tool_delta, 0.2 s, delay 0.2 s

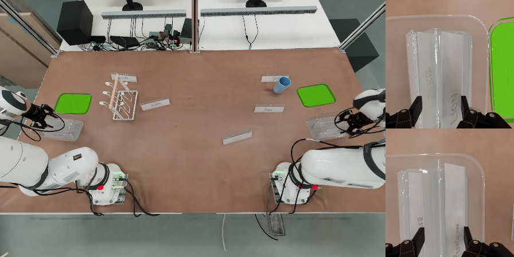R 879 850 322, 0 100 0, 15 0 -99, 60. L -861 832 357, 0 100 -2, 13 2 99, 60. Camera 936, -1 94 35, 100 1 0

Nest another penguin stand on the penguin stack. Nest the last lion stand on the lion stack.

R500500500500500500460 L506512515498500501459
